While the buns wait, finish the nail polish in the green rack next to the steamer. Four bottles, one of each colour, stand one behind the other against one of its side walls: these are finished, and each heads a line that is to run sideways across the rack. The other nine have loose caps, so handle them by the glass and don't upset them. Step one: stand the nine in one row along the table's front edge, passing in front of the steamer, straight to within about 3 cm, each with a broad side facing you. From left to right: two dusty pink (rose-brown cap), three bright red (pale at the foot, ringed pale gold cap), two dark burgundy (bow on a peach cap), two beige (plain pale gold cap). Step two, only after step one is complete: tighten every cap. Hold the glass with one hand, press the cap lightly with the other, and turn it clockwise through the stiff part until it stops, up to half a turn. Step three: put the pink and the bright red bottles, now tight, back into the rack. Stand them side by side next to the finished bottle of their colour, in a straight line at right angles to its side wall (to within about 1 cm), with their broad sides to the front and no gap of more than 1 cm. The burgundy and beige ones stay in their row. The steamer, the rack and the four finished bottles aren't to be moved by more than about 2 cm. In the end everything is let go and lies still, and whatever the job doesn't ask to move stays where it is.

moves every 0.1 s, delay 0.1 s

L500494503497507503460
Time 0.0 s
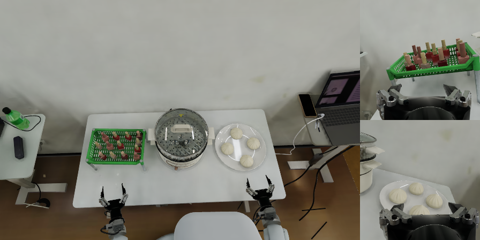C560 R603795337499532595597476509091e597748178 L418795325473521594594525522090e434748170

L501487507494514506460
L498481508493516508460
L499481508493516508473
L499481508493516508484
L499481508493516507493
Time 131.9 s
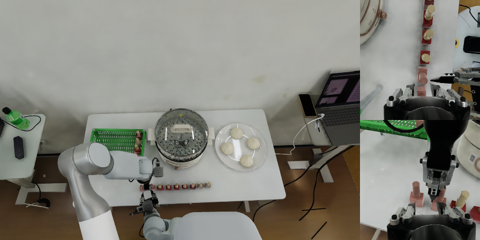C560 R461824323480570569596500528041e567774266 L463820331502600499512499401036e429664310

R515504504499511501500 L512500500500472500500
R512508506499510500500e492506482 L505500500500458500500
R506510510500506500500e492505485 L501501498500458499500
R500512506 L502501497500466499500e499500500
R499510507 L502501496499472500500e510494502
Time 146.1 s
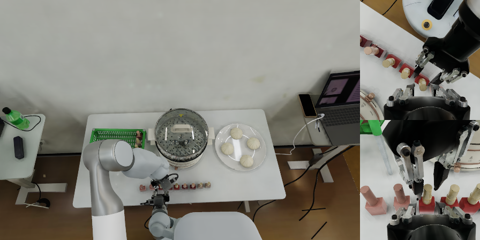C560 R479832331497570571600501503039e569777254 L481820331500600498417499444035e445663314

R500496496 L500500500500478500500
R500492492 L500500500500456500500
R500491489 L500501499500449500500e451526498
R500495492e501500499 L502500500500471499500e463521498
R500499496e502498507 L505501499499492498500e486509499
R501496495 L503500501500477500500
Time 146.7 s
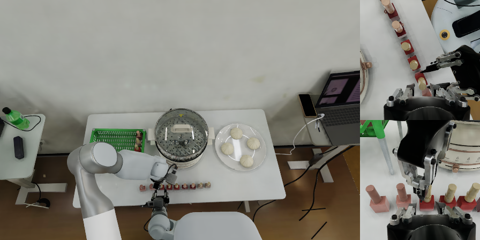C560 R479829328497571571600501503039e569777253 L480820332501600498461499408035e432670313

R501495498e502498506 L500500500500478500500e488508498
R503495495 L507500499500487499500
R504496497e505498508 L507499500500494500500e503501501
R505495495 L510499499500492500500
R504496499e505497509 L506499501500494500500e505500501
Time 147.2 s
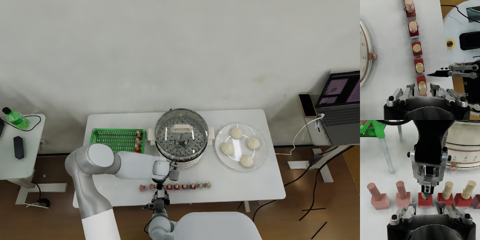C560 R480827326497571571600501503039e571776256 L481820332502600499487499401035e430672313

R508498499 L509499500500492499500e508499502
R513499500 L511499501500488500500
R516500499 L512498502500487501500
R516501499 L515499501500486500500e514499504
R516502498 L516499500501486500500e519495504
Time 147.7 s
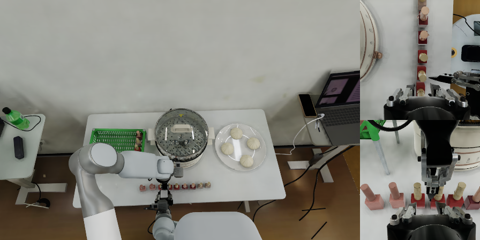C560 R484826325497570571600501503039e576775257 L487819331502600498507498400035e432674314

R517502498 L513498502501487501500
R514505501e509501487 L507499501500473500500
R511507504e505502485 L503500501500458500500e494505500
R508510505 L499501499500457500500e500499500
R505510506 L499499502501465501500
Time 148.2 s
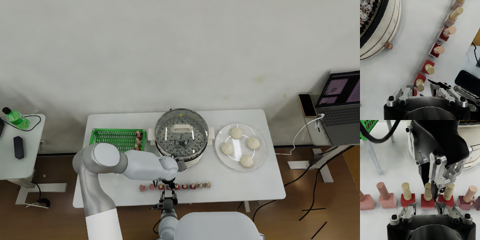C560 R490827327496570571600502504039e581775254 L491819331503600500555498417035e434675315

R503509506 L498499501500472501500
R502505504e495503491 L501499501500485500500
R501503505e494503490 L501500501500486499500
R500506502 L500500501500479499500
R500507504 L499501500500475500500
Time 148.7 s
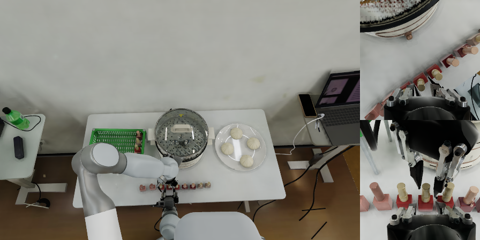C560 R491830329497570571600501503039e581776252 L490819331502600501585499448035e432675315

R500506505 L501500499500477500500
R500503503 L501500499500488500500e488512498
R499500502e496502496 Le490510498
Re496502495 L502501498
hold
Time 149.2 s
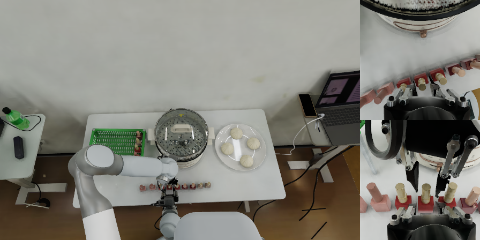C560 R490832331497570571600501503039e580776251 L489819331502600502596499470035e429679314

hold
hold
hold
R500500500500501500478 L500500500500501500465
R500500500500501500478 L500500500500500500465
R500500500500500500484 L500500500500500500476
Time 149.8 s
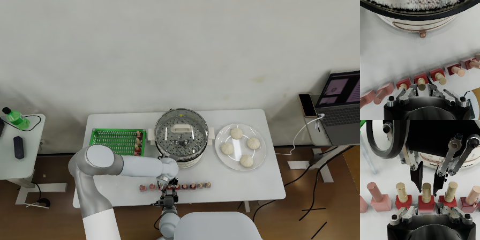C560 R490832330498570571600501503032e579776251 L489819331501600502595499470019e429679314

R500500500500500500487 L501500500500500500486
R500500500500500500487 L501500500500500500486
R500500500500500500487 L501500500500500500486
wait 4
L500500500500508499490
L500501500500517499490
L500501500500519500490
L500501499500519500490e503499501
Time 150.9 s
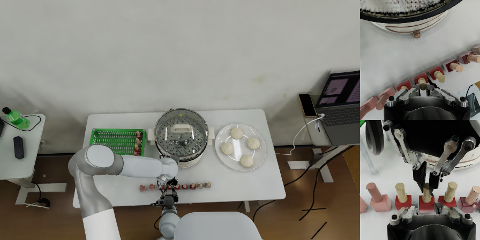C560 R491832331498570571600501502031e579776251 L489819331502600502589499455015e429678314

L500500499500519500490e504497501
L500500499500519500490
L500500499500520500490
L500502499499519500490
L500502499499519500490e521486503
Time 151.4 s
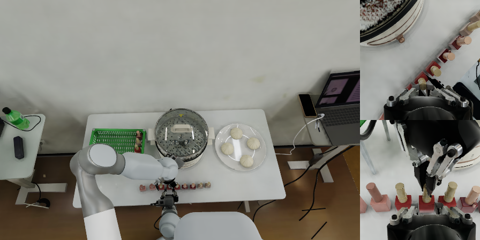C560 R491832331498570571600501502031e579776251 L490819331502600501568499426015e431677315

L501502499500519500490e525482503
L500500499500520500490
L501498499500520499490
L501497499500519499490
L501498499500519500490e519486500
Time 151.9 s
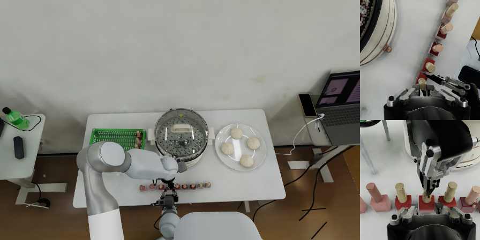C560 R491832331498570571600501502031e579776251 L490819332502600500537499407015e439671315

L501500499500519500490e521488500
L502501499500520500490
L500500500500500500490
L500500500500500500490
L500500500500505500490
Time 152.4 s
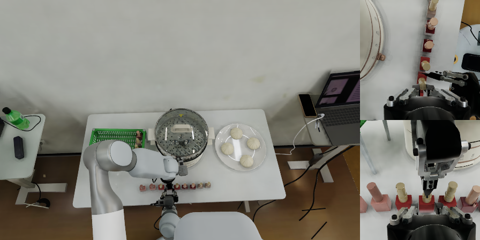C560 R490832330498570571600501502031e579776251 L490819332501600500516499401014e445668316

L500499500
hold
L500499500500494499490
L500501500500488499490
L500503500500486500490
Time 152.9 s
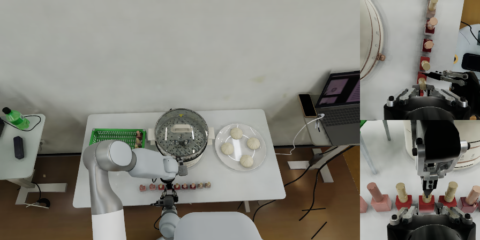C560 R490832330497570571600501502031e579776251 L490819332502600500519499402014e444668316

L501504500500486500490
L500504500500492500490
L500501500
L500498500
L500496500
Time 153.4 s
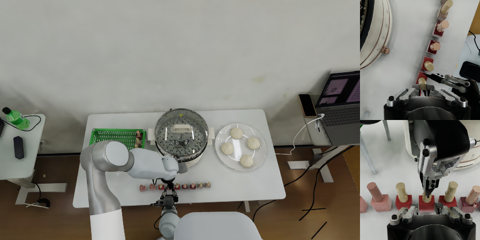C560 R490832330498570571600501502031e579776251 L490819332501600500534499406014e442670316

L500500500
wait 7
L500499500500508500490
L500500500500517500490
L500501500500520500490
L500502500500519500490
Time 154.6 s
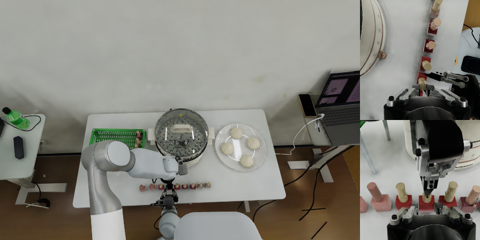C560 R490832330498570571600501502031e579776251 L490819332501600500518499402014e443668316

L500502500500519500490
L500500500500500500490
L500500500500500500490
L500500500500505500490
hold
